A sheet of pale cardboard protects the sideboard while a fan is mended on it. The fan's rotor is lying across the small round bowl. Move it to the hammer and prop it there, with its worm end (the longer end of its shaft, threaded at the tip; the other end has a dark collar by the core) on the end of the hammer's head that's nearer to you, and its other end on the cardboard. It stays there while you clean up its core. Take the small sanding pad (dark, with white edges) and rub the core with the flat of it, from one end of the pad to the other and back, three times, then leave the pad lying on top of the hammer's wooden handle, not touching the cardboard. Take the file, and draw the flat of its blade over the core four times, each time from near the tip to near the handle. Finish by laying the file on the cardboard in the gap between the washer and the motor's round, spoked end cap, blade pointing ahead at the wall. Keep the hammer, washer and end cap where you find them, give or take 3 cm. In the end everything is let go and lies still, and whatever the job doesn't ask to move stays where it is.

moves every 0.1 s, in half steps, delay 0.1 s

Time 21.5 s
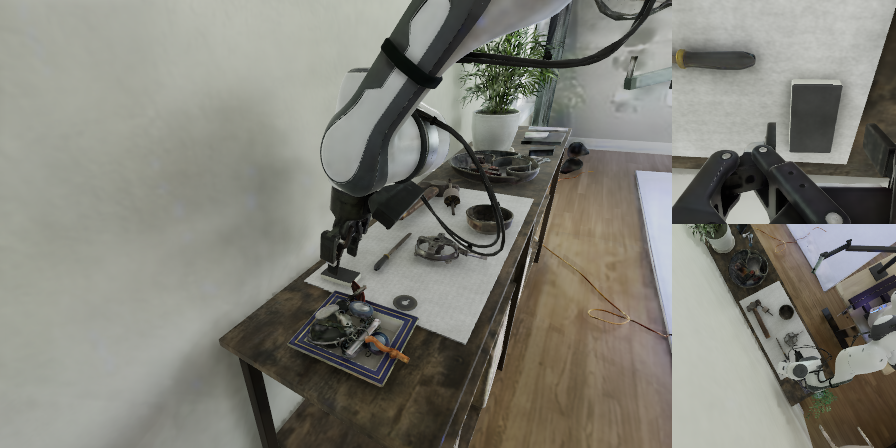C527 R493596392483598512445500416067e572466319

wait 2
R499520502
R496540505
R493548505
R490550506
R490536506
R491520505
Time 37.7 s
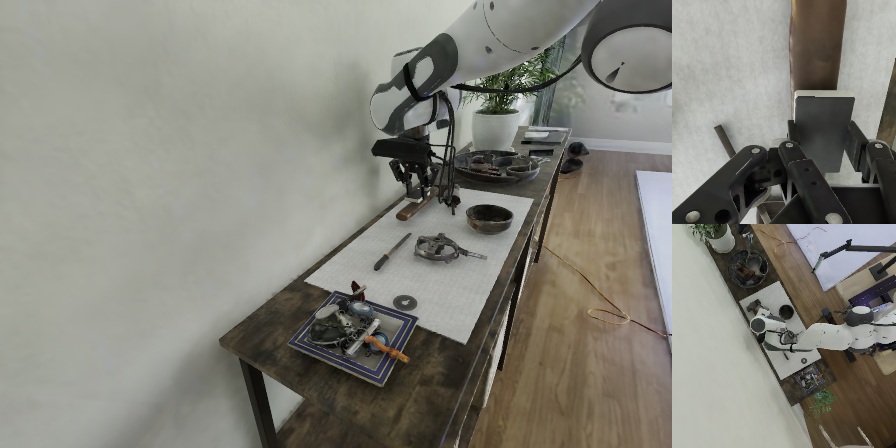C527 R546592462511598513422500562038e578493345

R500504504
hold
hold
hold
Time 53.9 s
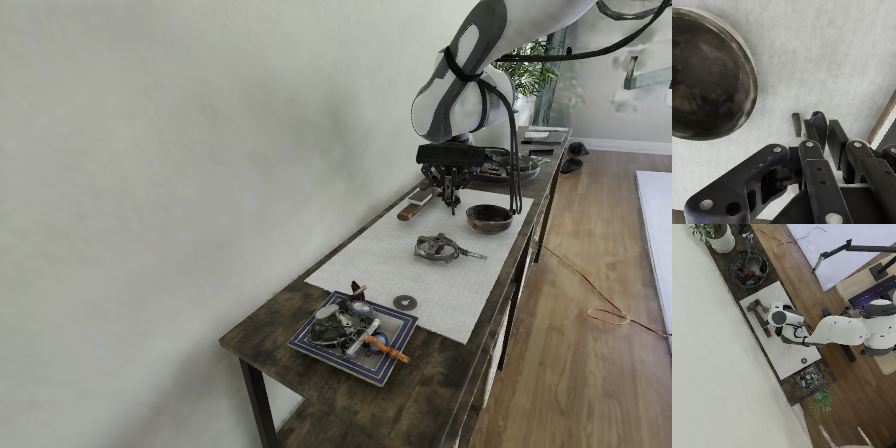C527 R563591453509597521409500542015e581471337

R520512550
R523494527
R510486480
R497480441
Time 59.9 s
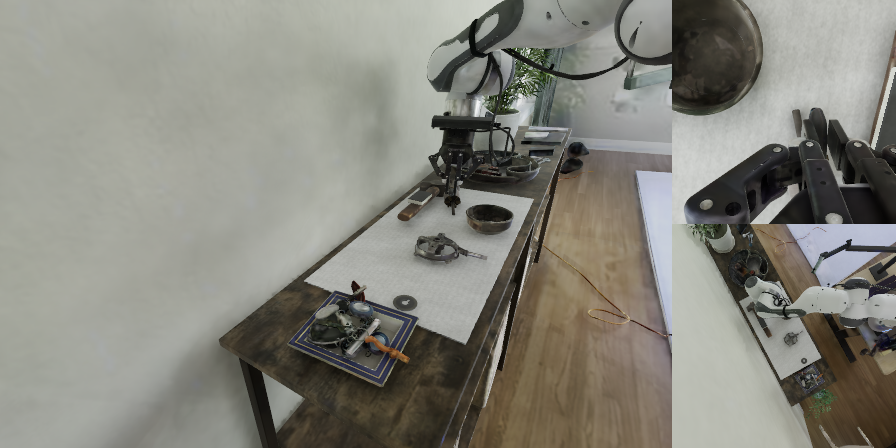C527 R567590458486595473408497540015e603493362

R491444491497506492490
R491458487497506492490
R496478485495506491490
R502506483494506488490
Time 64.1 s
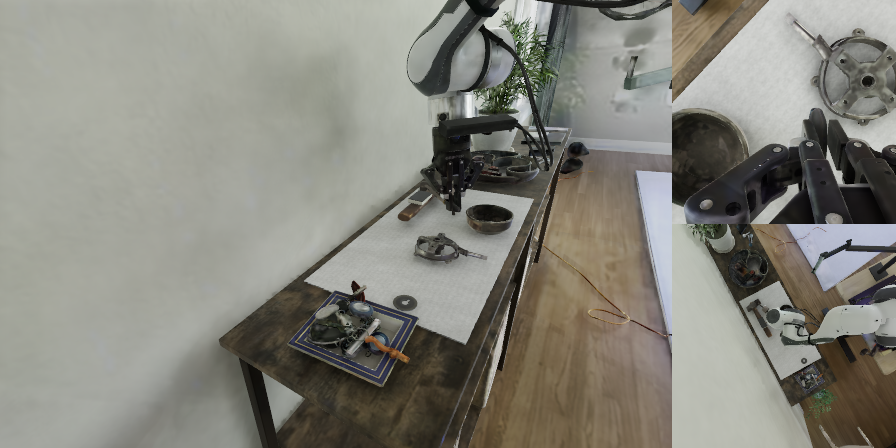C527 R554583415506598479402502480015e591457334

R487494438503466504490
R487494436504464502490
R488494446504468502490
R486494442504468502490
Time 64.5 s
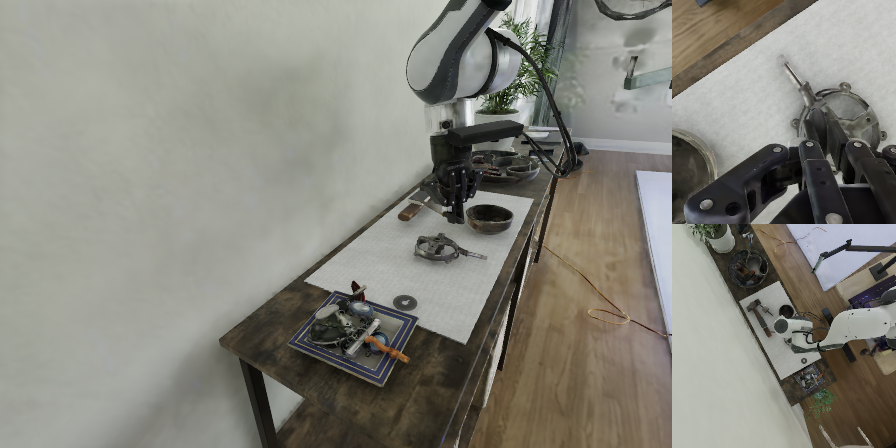C527 R552584403510598480408501461015e592452328

R485494439505464503490
R488492452505470504490
R486492447505468504490
R485492444503466504490
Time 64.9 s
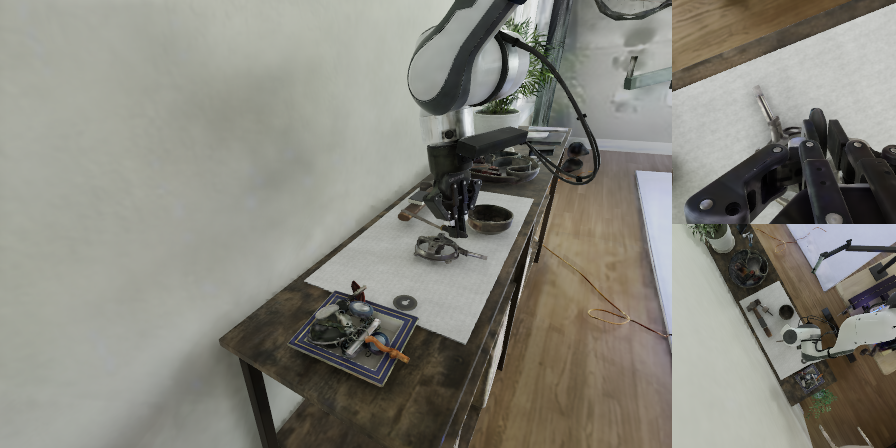C527 R549585391513598482417501444015e593448323

R486492455504470502490
R484506455504468502490
R482518454505466504490
R486522464505470504490
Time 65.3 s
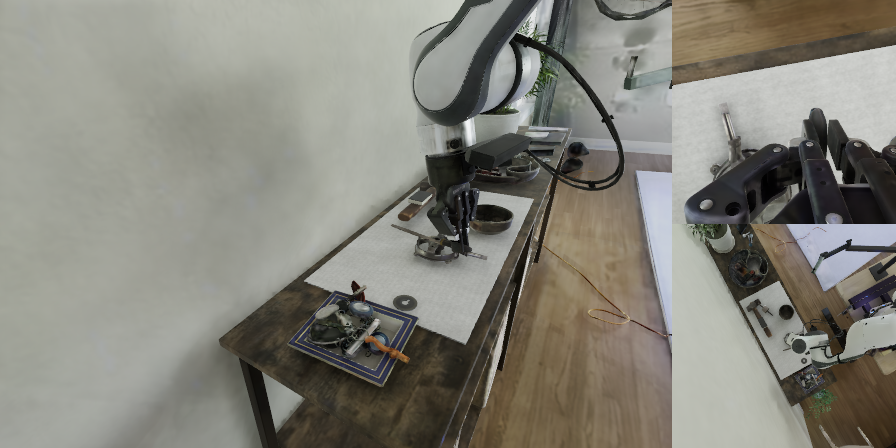C527 R546586380516598485431500428015e593445319

R492544485503478504490
R495562506504486502490
R497580525504488502490
R496574536504494502490
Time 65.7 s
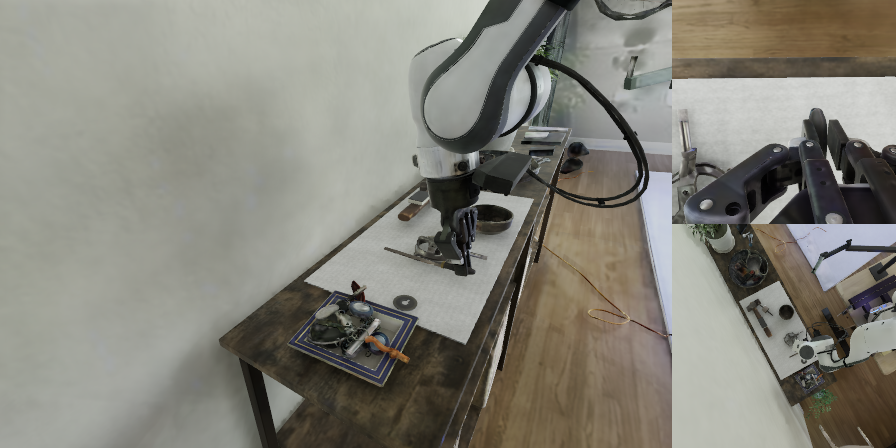C527 R545593372517598487441500419015e591446317

R493564539
R492550540
R488530543503506504490
R485518544503508504490
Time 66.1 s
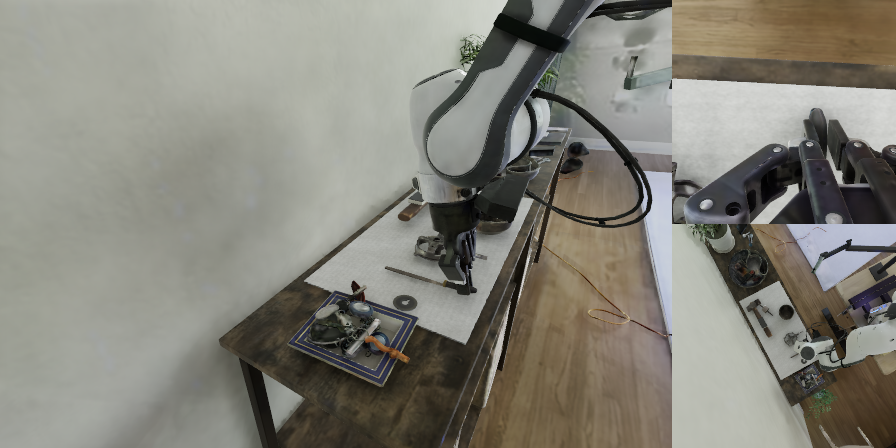C527 R547601372518598489444501417015e588449319

R484510543503508504490
R484508541501508503490
R484508541501508503536
R484508541501508503536
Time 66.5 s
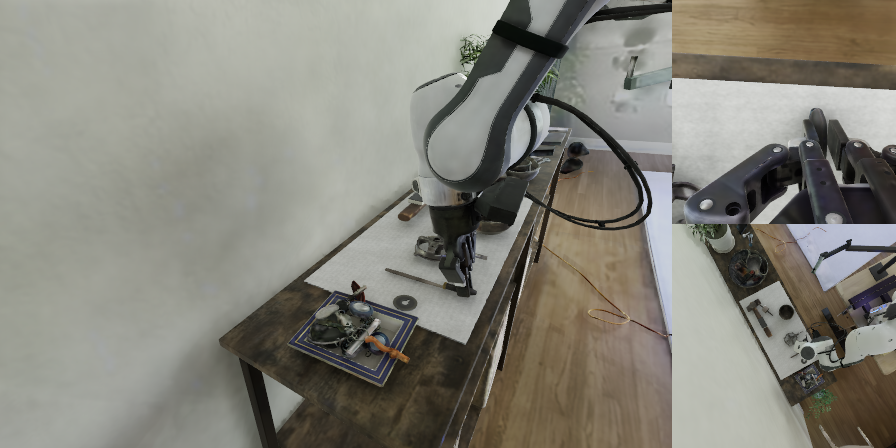C527 R547601373518598489444501417015e587450320

R484506537501508503535
R486506529501506503526
R489504514499504502516
R492500503500502500506
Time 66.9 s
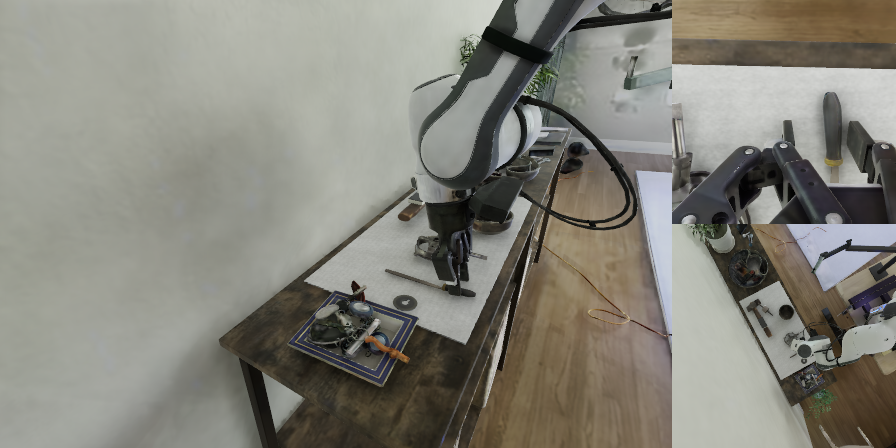C527 R545603378516598489441501419051e587451322

R495462496
R498426495
R503382493498500499538
R509346491499500497538
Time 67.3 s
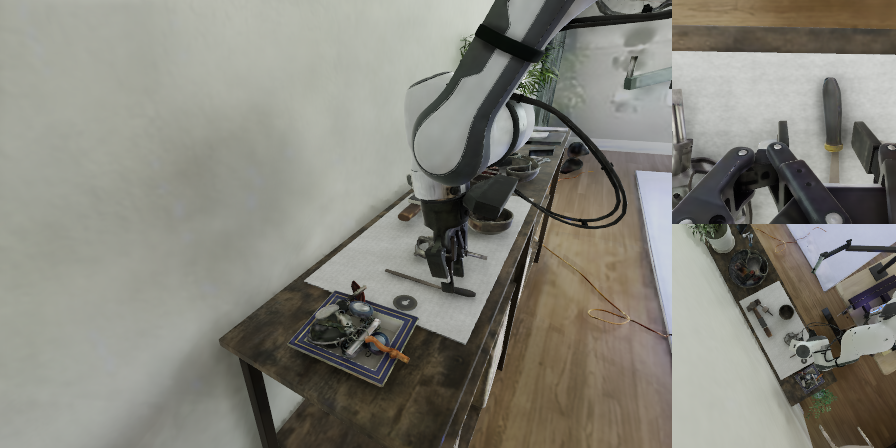C527 R543599379515598489441500419053e588450321

R516372490501500498535
R519410487502500496526
R524454483503502495515
R527484480502502492506
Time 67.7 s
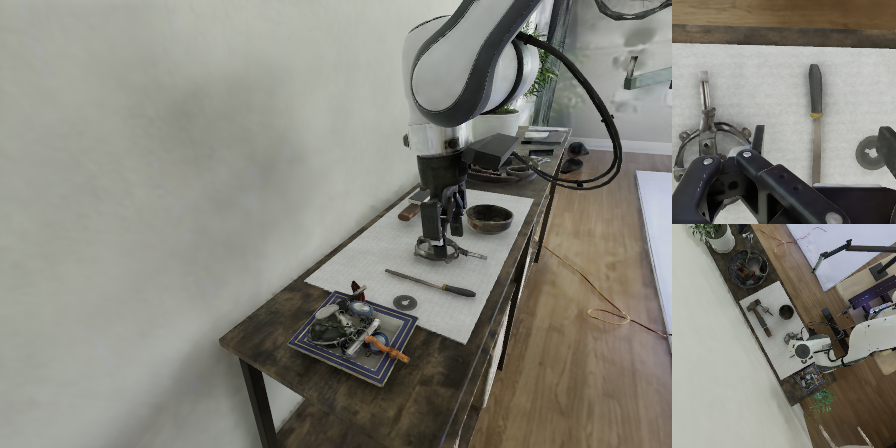C527 R541583380513598488442498419088e594444317

R527494480502502492500
R526494484502502492500
R519490487
R513488491
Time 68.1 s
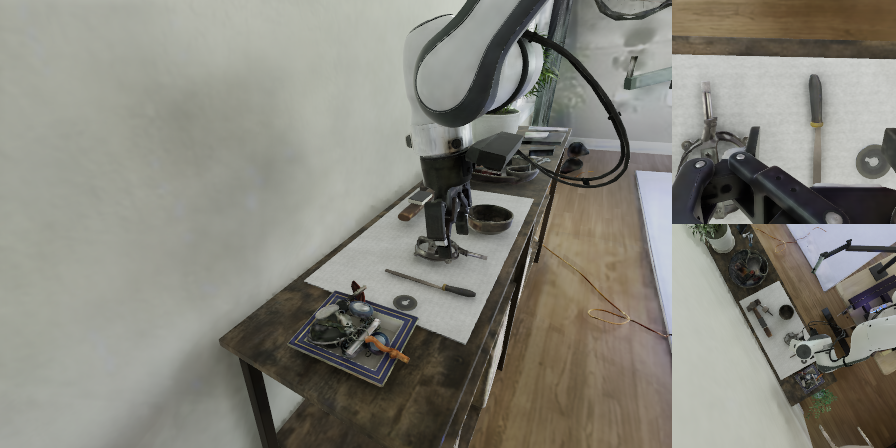C527 R544584378516598488441500419088e595443316

R507488495
R504490497
R502494501
hold
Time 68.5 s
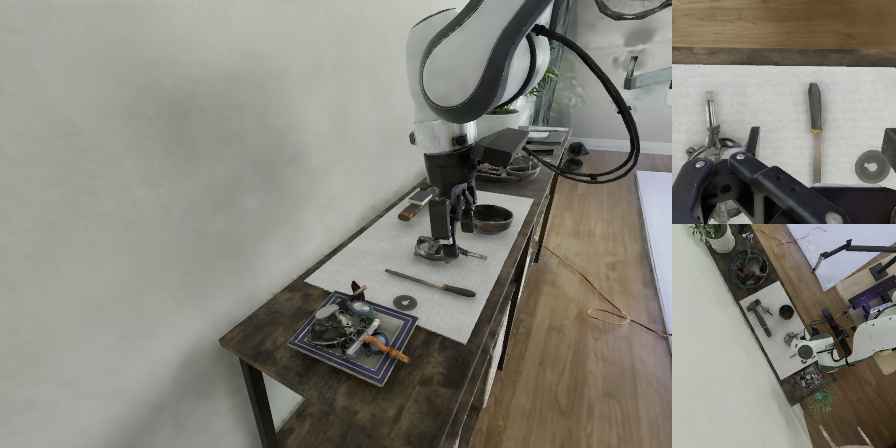C527 R545582377516598489441501419088e596442315

R499504502
R497504501
R497504501
R496504503
R496504503
R496504503
R496504503
R496504503
R496504503
R496504503
R496504503
R496504503
R496502503
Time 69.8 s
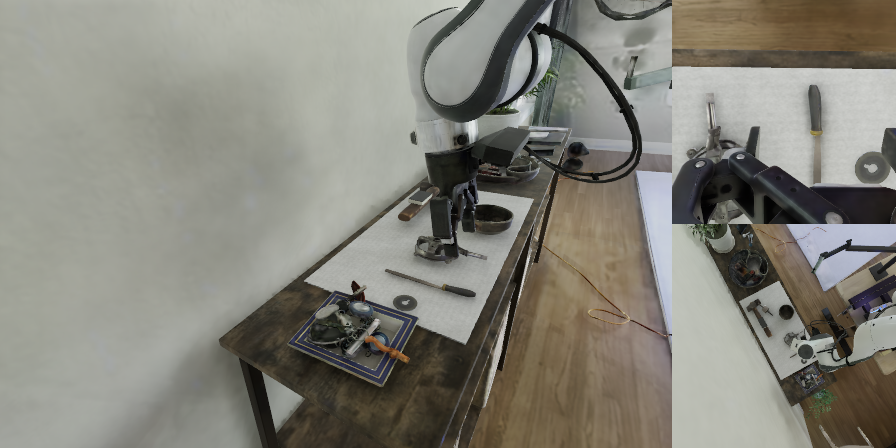C527 R545582377517598488441501419088e596442315

R496500503
R496500503
hold
hold
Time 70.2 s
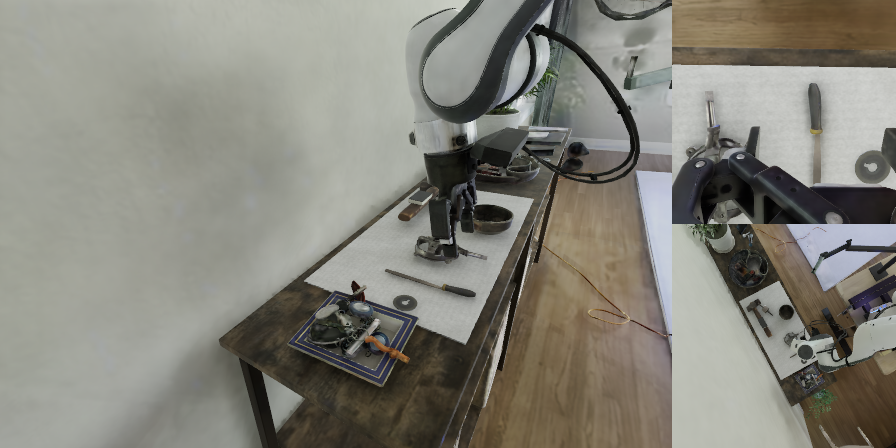C527 R545582377517598489441501419088e596442315

hold
hold
hold
hold
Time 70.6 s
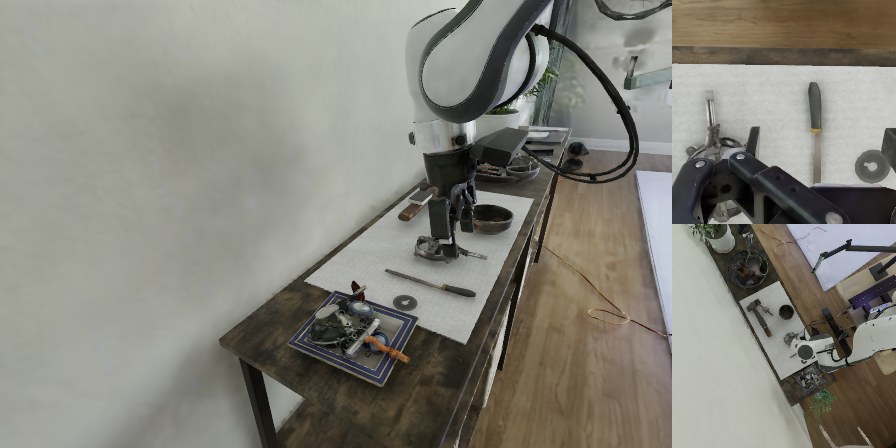C527 R545582377517598489441501419088e596442315

done
